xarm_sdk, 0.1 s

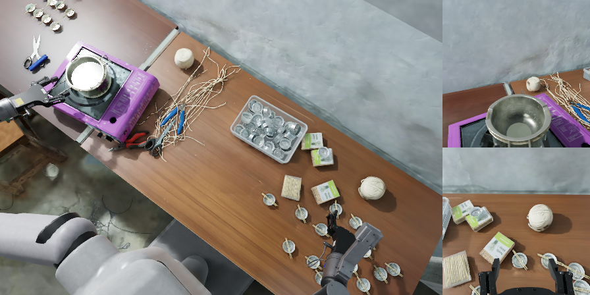R 468 -218 152, 80 13 -59, 15 -99 -2, 70. L 175 703 179, 94 -11 -33, -12 -99 -1, 62. Camera 202 28 1034, 20 19 -96, 68 -73 0
right.set_servo_cartesian([467.5, -217.8, 151.6, -178.1, -53.8, 7.0])
right.set_gripper_position(850)
left.set_servo_cartesian([174.6, 703.2, 178.9, -179.1, -70.9, -7.7])
left.set_gripper_position(745)

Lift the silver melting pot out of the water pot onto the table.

left.set_servo_cartesian([177.8, 702.3, 171.4, -179.1, -70.7, -7.7])
left.set_gripper_position(268)
